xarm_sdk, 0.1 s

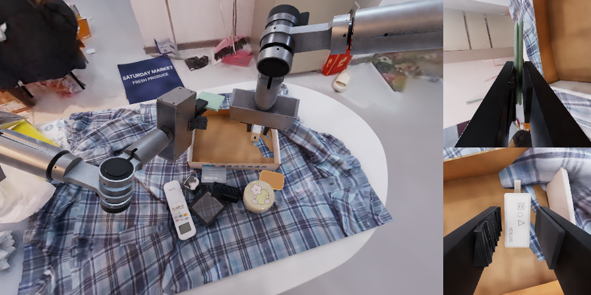R 723 -108 48, 29 -8 -95, -25 -97 1, 36. L 751 50 110, 83 -37 -42, -38 17 -91, 6. Base. Head 0 60. Camera 372 -2 537, 50 -1 -86, -1 -100 0
right.set_servo_cartesian([722.8, -107.9, 47.7, 179.3, -17.3, -14.3])
right.set_gripper_position(430)
left.set_servo_cartesian([751.0, 49.7, 110.1, -114.7, -0.1, -114.3])
left.set_gripper_position(72)
base.move(0.0, 0.0, 0.0)
head.move(0.0, 60.0)

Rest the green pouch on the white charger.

right.set_servo_cartesian([711.0, -106.0, 81.7, 179.9, -17.0, -14.0])
right.set_gripper_position(432)
left.set_servo_cartesian([751.0, 49.7, 110.1, -114.7, 0.0, -114.2])
left.set_gripper_position(25)
